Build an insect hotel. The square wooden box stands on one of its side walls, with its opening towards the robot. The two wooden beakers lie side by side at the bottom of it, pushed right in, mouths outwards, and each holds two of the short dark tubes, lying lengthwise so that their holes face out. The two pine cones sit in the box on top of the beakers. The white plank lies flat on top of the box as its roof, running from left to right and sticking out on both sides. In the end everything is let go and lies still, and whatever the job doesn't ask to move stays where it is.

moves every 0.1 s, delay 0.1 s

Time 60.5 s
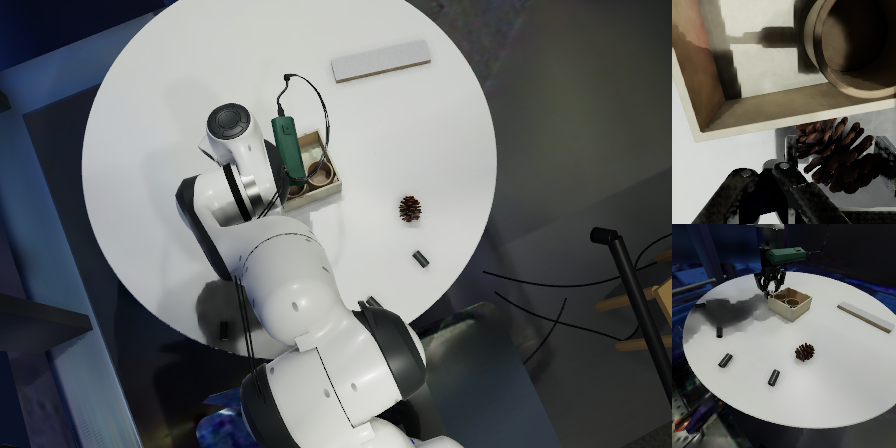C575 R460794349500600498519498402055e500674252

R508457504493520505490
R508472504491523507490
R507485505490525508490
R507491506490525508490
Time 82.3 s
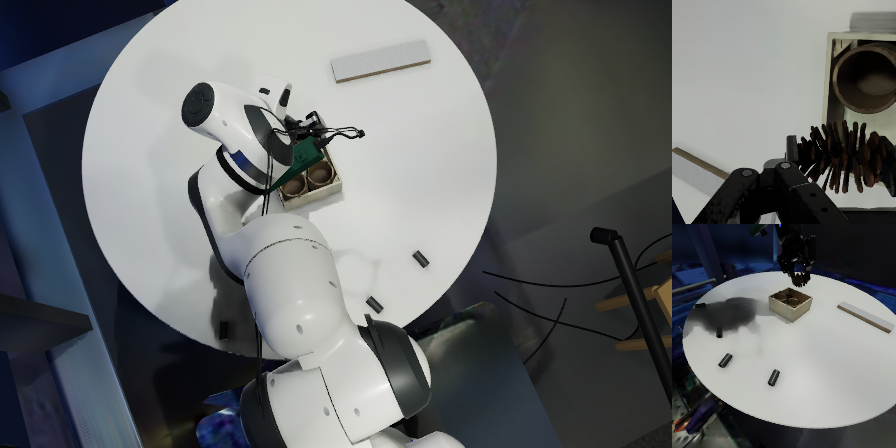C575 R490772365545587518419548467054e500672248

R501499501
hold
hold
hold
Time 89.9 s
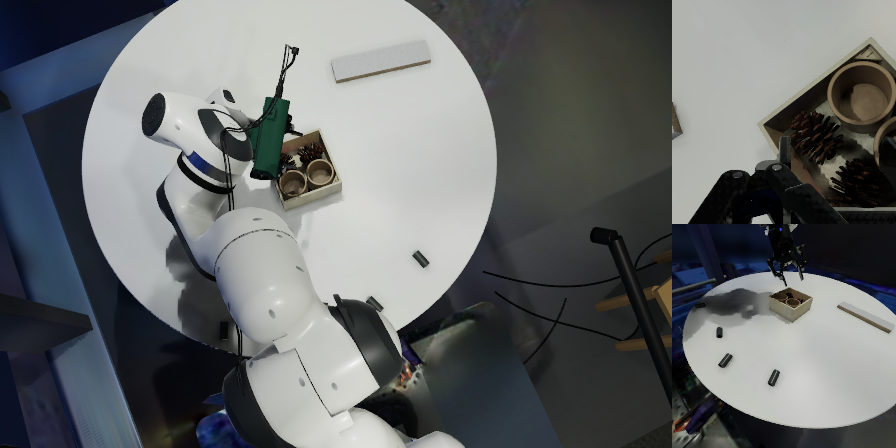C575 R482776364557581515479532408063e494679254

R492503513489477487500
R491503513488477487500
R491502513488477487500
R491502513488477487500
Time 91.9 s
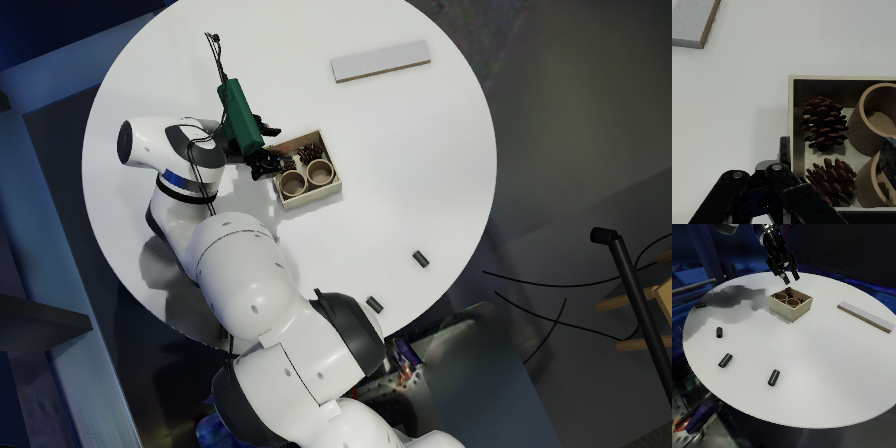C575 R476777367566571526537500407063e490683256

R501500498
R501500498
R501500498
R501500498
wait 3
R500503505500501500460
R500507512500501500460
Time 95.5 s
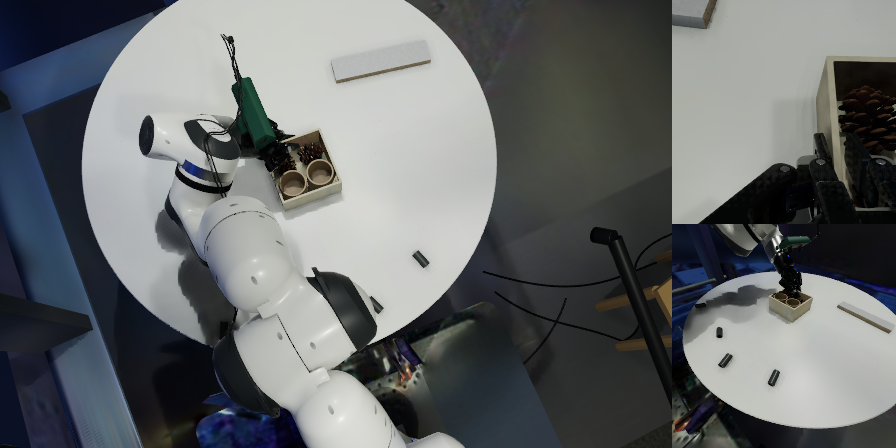C575 R479792376566571525536498407018e488693265

R497491499
R499495496
R501497494
R502498493
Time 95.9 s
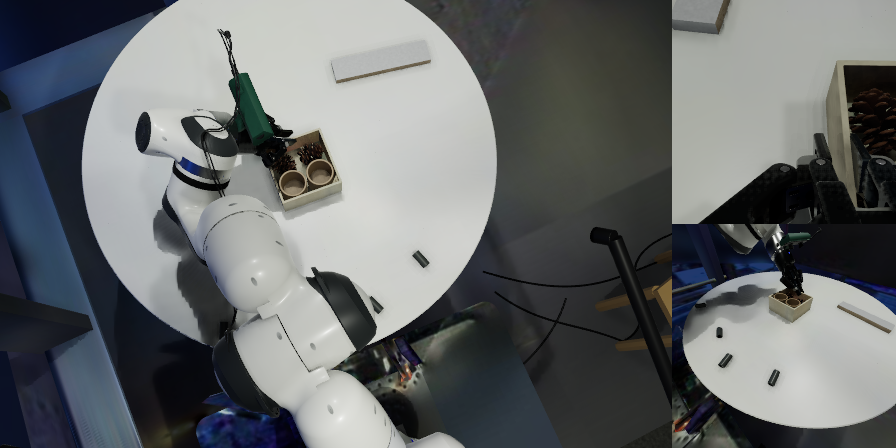C575 R478790377566571526537500407018e487693265

R502498494
R502499494
R502499495
R502500496
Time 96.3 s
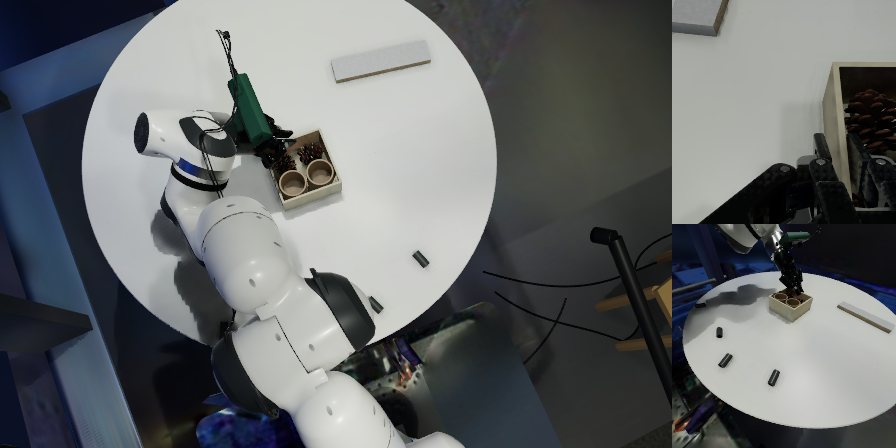C575 R478789377566570526536500407018e487693264

R501501496
R500501498
hold
hold
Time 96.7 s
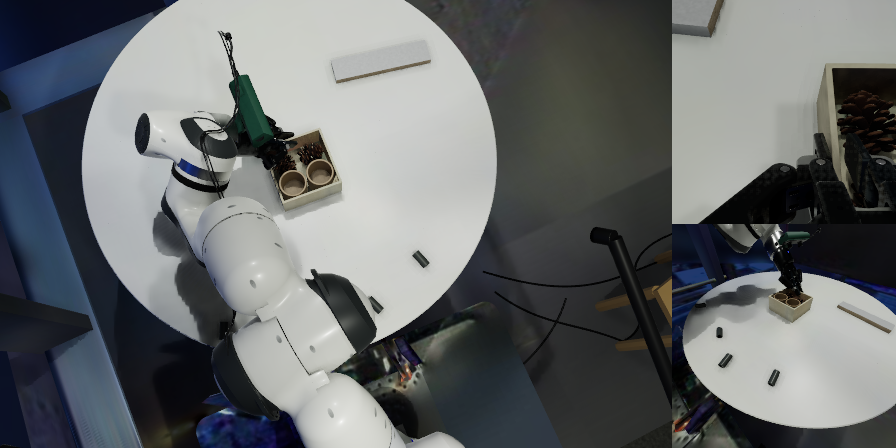C575 R478789375567570525536499407018e487692264

hold
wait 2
R499501501500500501482
R499501501500500501482
R500501501500500500483
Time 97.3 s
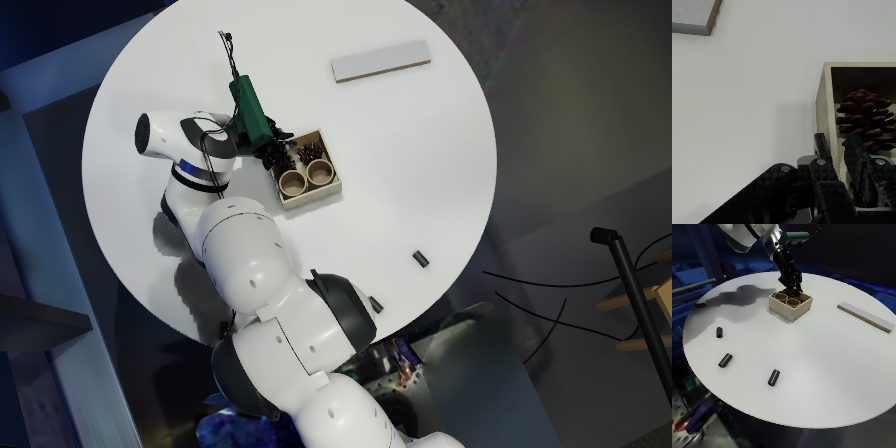C575 R478789375566571525536499407012e487692264

R500501501500500500495
R500501501500500500495
R500501501500500500495
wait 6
R501489499507500503495
R502477497514500505495
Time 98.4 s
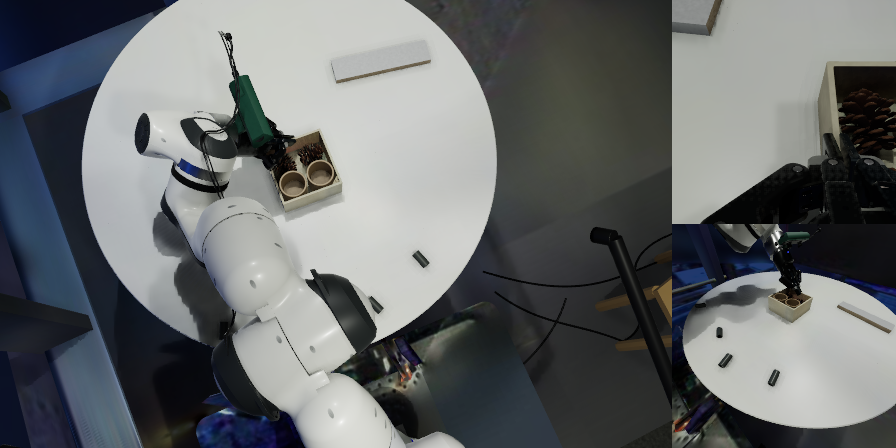C575 R478789375566571525535500406006e488691263

R503467494520500507495
R506458489524499507495
R506456484526498507495
R507458480527498507495
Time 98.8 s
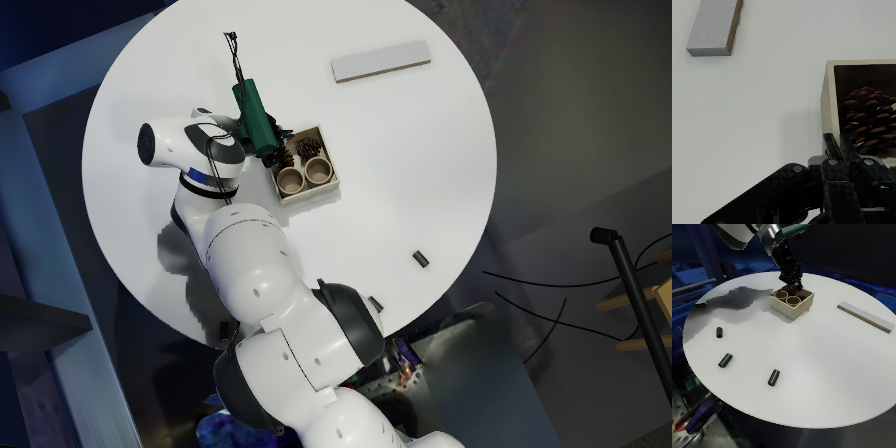C575 R478784377561570537532520408006e490685259

R506462478527498508495
R505465478527498508495
R503468479526498508495
R501470480526498508495
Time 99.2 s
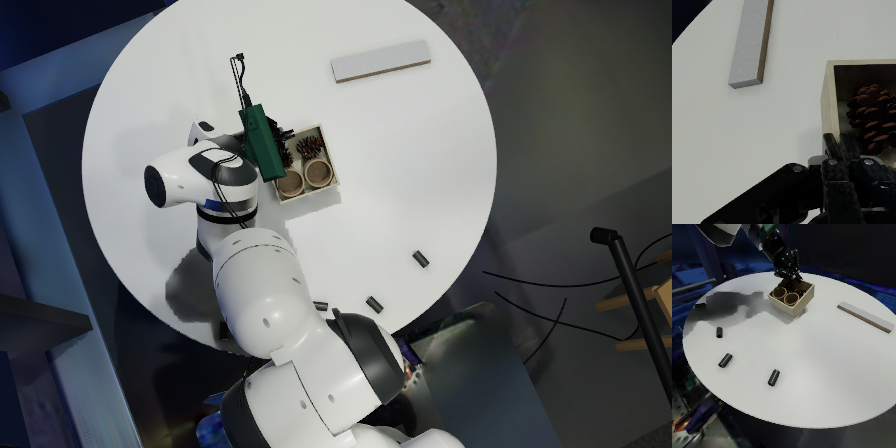C575 R478775373555563555528548417006e494675248

R499471482527498508495
R498473483527498508495
R498475483527498508495
R498476484528498508495
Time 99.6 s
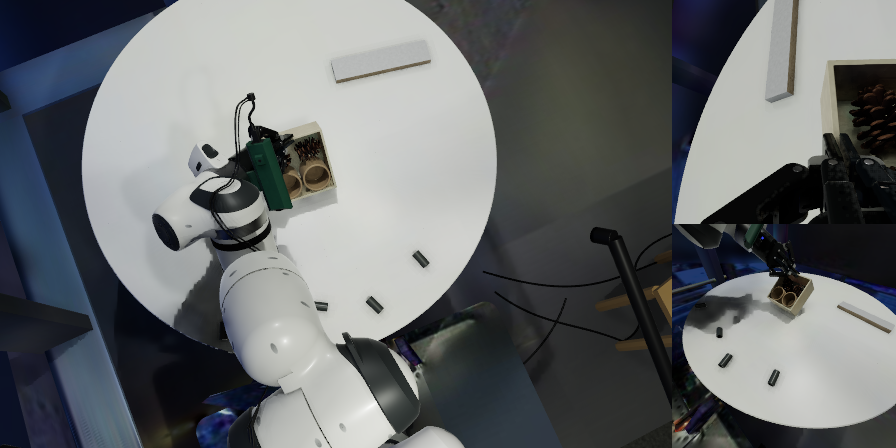C575 R478770368550551570522571433006e497669241

R499477485528498507495
R499477486529498507495
R499479487529498507495
R499481488529498507495
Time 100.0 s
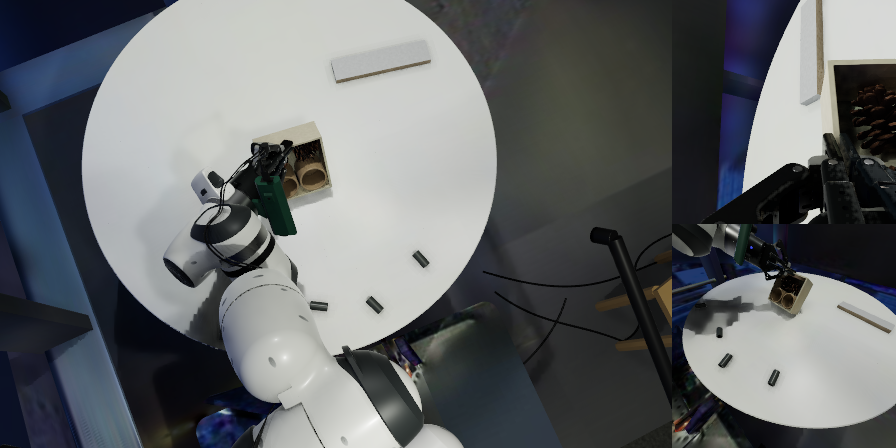C575 R478768364547536581514588454006e498668237

R500483489529498507495
R499485490530497508495
R498489493527497507495
R496492495525497505495
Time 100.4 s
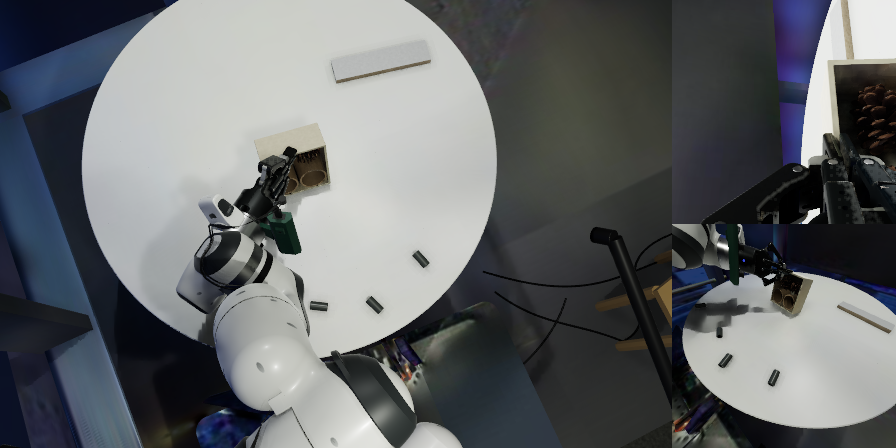C575 R481766360546517587504598479006e496668236

R493496499520497503495
R490498501517496502495
R488499503513496500495
R488499504509495499495
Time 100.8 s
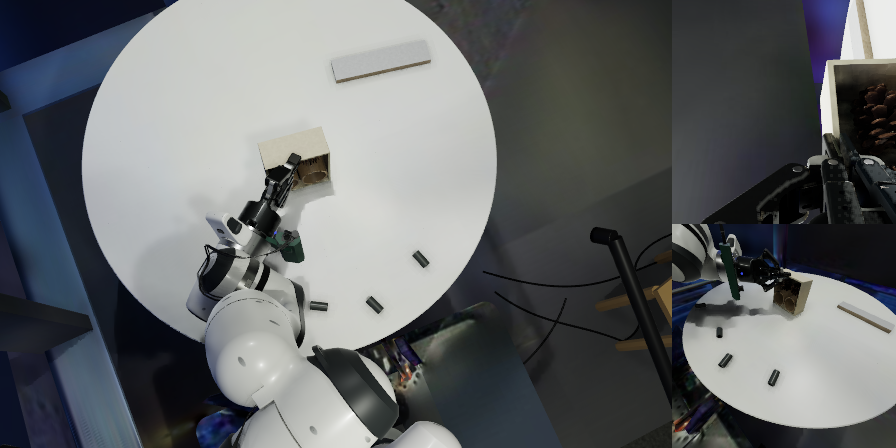C575 R482768358546506588499600494006e492670237

R488496505507496498495
R488498506505496499495
R488500506504496499495
R488500507504496499495
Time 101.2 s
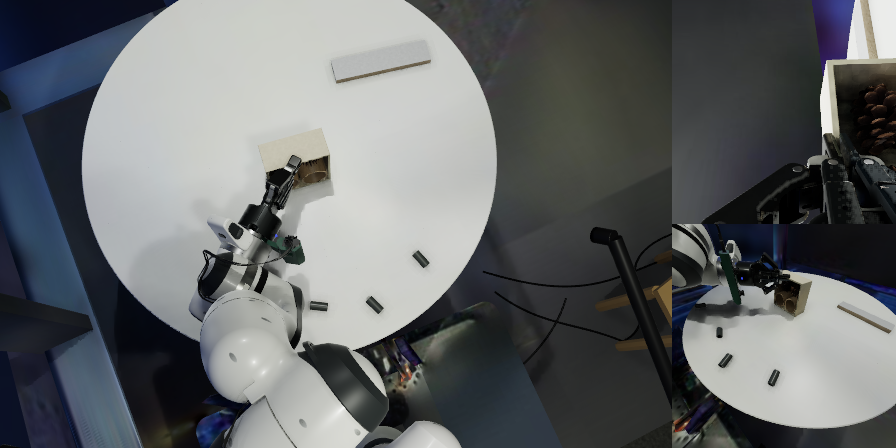C575 R482769357546502589499600499006e490672239

R488502507503496499495
R488503507503496499495
R488503507503496499495
R488503507503496499495
R488503507503496499495
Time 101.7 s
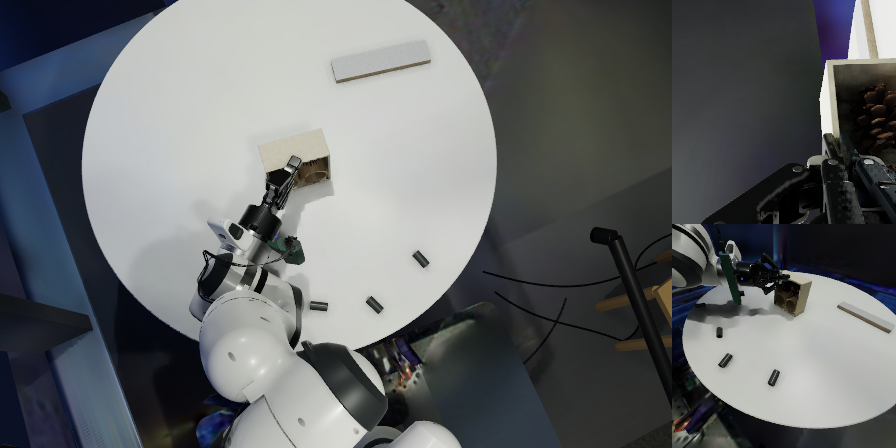C575 R482769357546501589499600499006e489672239

R488503507503496499495
R488503507503496499495
R489502506502496499495
R492502505501497499495
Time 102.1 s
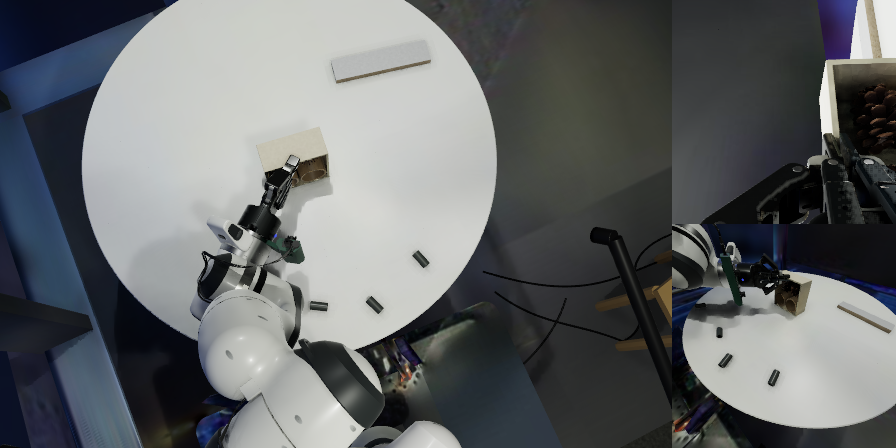C575 R481770358545499590499600501006e489673240

R495501503
R498501501
hold
hold
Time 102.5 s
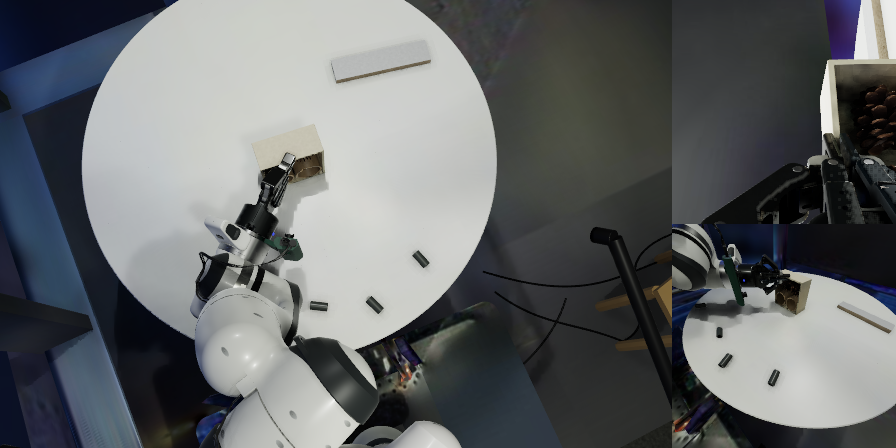C575 R479770359543498590500600503006e487674240

hold
R501501499499500500521
R501501499499500500521
R501501499499500500521
R502499500500500500509
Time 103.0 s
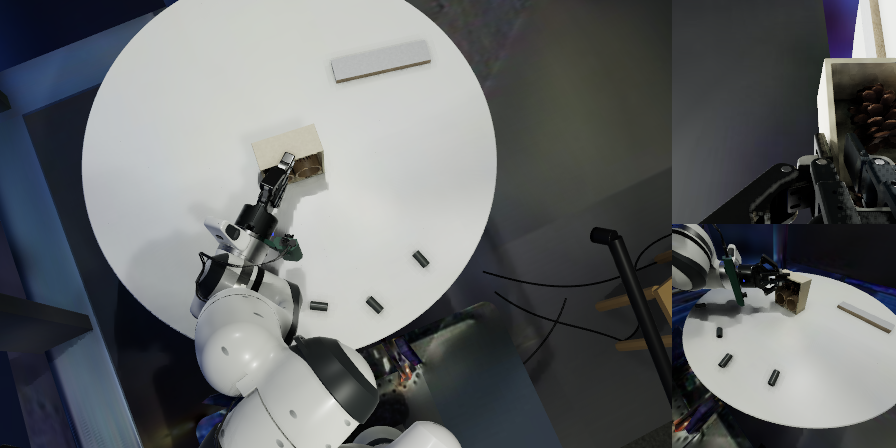C575 R479771359542498591499600502022e487674241

R503496500
R503496500
R502496500
R501496499
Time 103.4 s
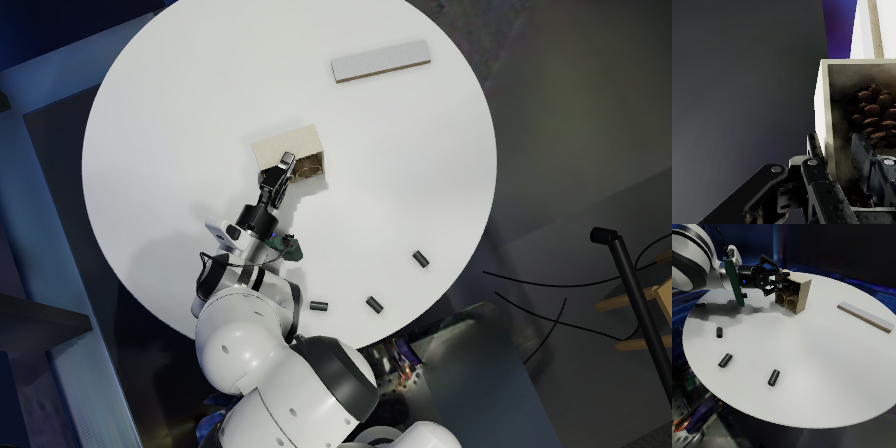C575 R479771359542499591500600502026e487674241

R501496499
R501496499
R501496499
R496496489
R492497479
R487497469
R485498461
R485500452498504504500
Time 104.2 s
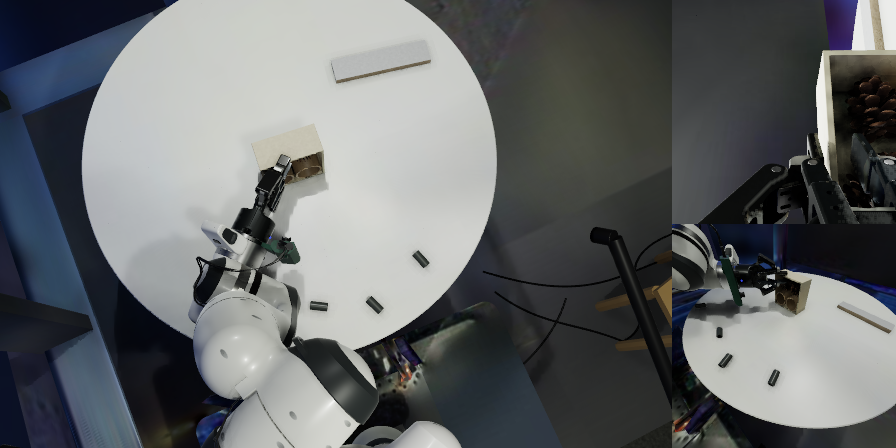C575 R476770356541498591500600502026e487673240

R486502447496506508500
R491501457496506508500
R493501457494507513500
R496504456492509517500
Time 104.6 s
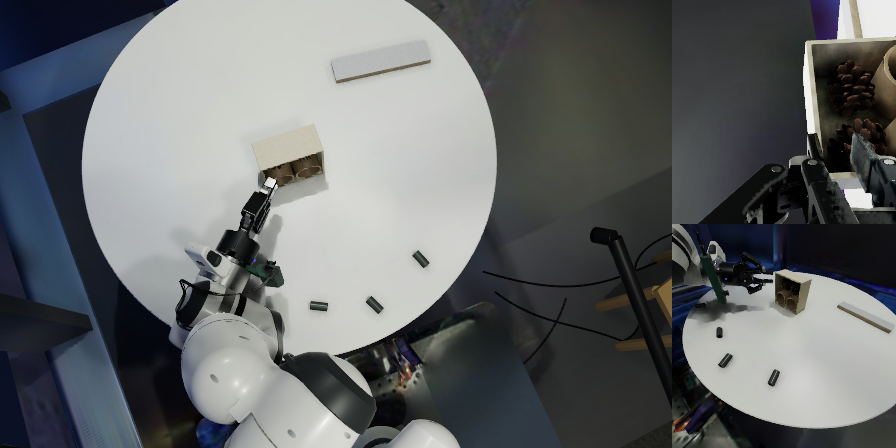C575 R470771345543503590494600499026e488671235

R494508452490511522500
R490509448489511524500
R488509447488511526500
R488509446488511526500
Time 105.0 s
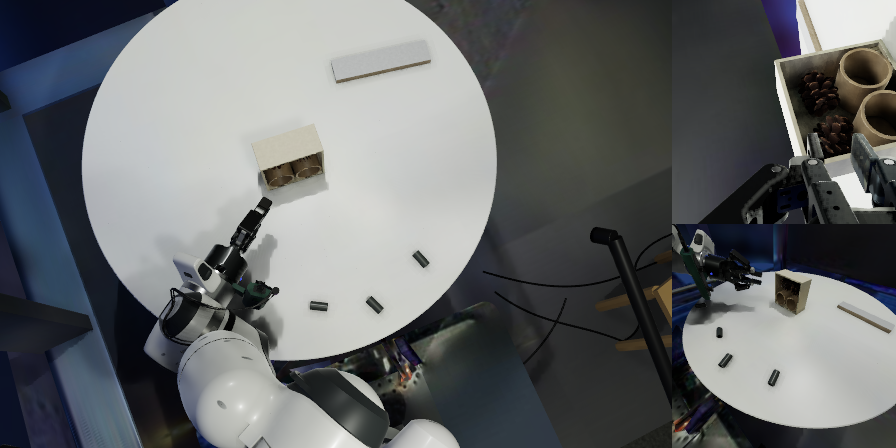C575 R467773334548520585474596493026e492667229

R488509446488511526500
R489510446488511526500
R488510446488511526500
R488511445488511526500
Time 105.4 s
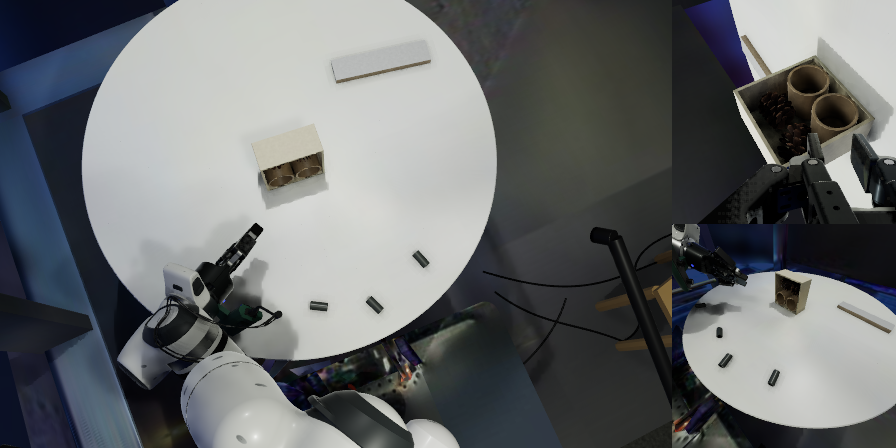C575 R462776321548541577449585486026e499663223

R487510445488511526500
R487510445488511526500
R486510445488511526500
R486510445488511526500
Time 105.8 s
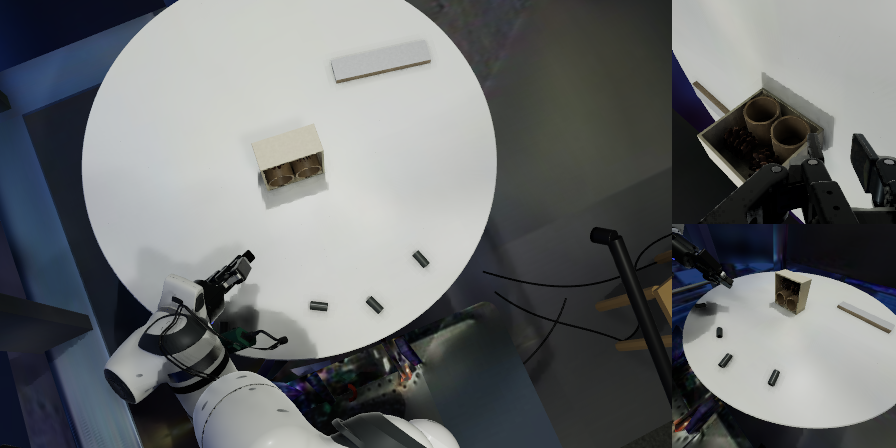C575 R457779309542561567428567484026e506660217

R486509445488511525500
R486509445488511525500
R486508445489511526500
R485508445489511526500
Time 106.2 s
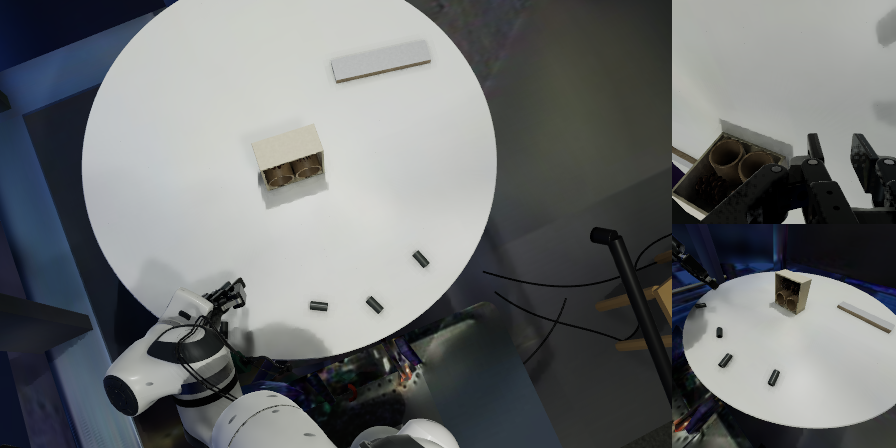C575 R452782296530577556412545485026e513658212

R491505458491508519500
R492504460492508517500
R492504464492508516500
R491505464491508516500
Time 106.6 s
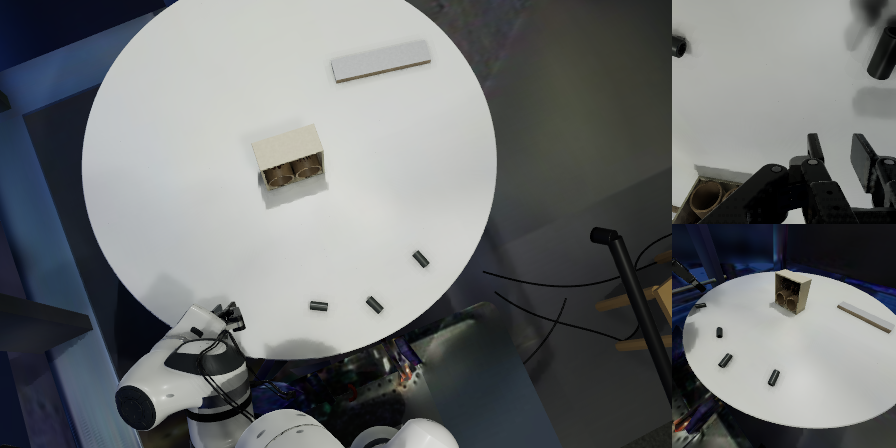C575 R448784285517586548404526489026e520658208

R494503472493506512500
R495502475494506511500
R495501477494506510500
R495502477494505510500
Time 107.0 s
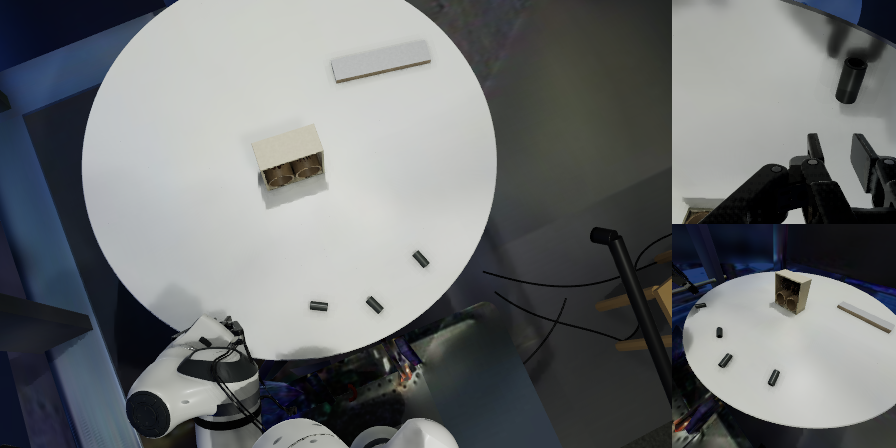C575 R446785279509590543401514492026e523658206

R495501479494505509500
R496501480495505508500
R496500481495505507500
R496500481495504507500
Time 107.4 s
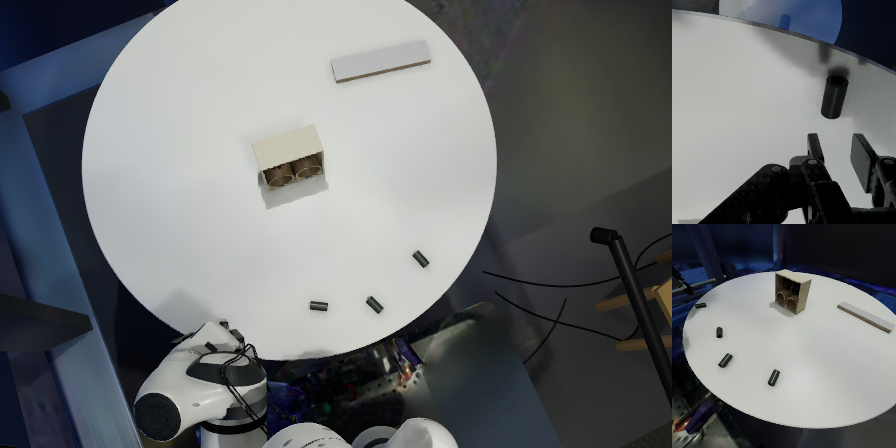C575 R444786275504592540400507494026e525658205

R496500482495504507500
R497499485496503506500
R498499488497503504500
R499498490497503503500
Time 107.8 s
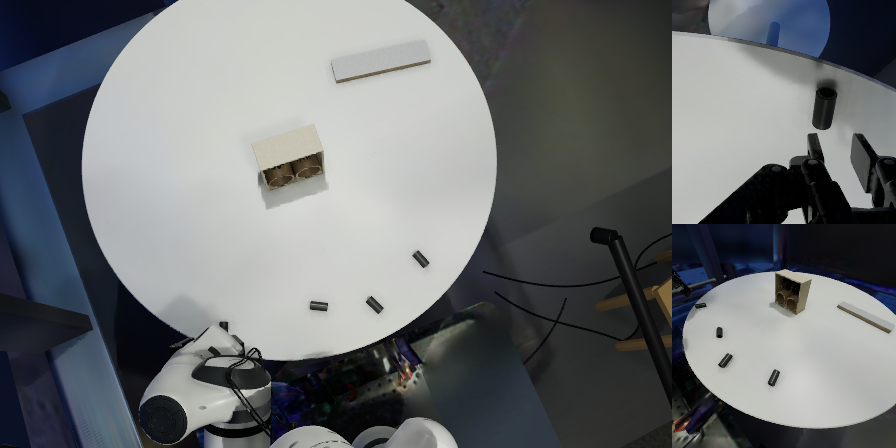C575 R443786273501592538400503495026e526658204

R499498490497503503500
R499498491497503503500
R499498491497503502500
R499498492498502502500
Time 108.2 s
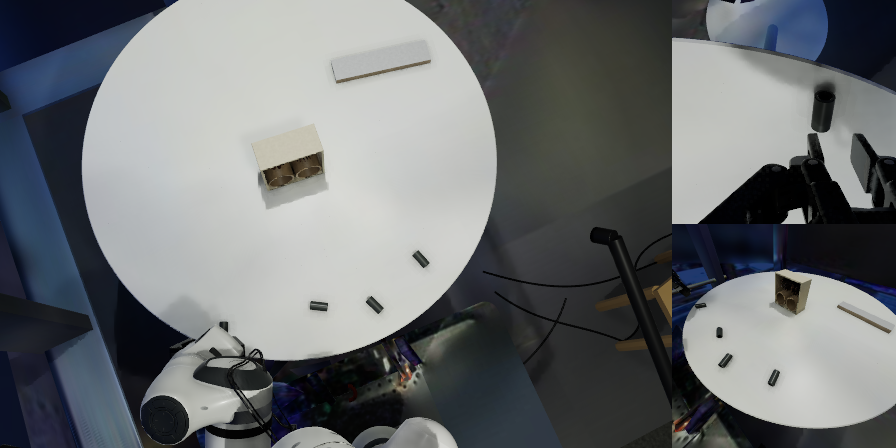C575 R443786272500593537400501497026e527658204

R500498495
R501499498
hold
hold
